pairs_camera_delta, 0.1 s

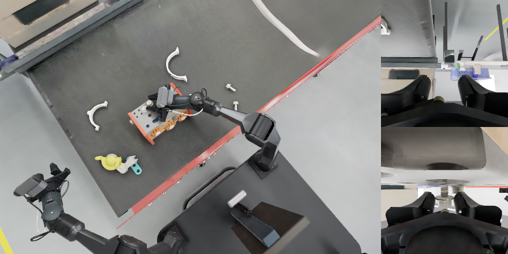R -173 -104 891, -93 -2 37, -12 97 -23, 29. L -553 173 790, -56 -53 63, -77 62 -15, 38. Camera 1021, 1 -23 -97

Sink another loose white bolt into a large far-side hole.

R: position x=+0 y=+2 z=+4 rotation rx=-0.5 ry=-0.2 rz=-0.9 grip=+13 | L: position x=+0 y=+0 z=+0 grip=+1
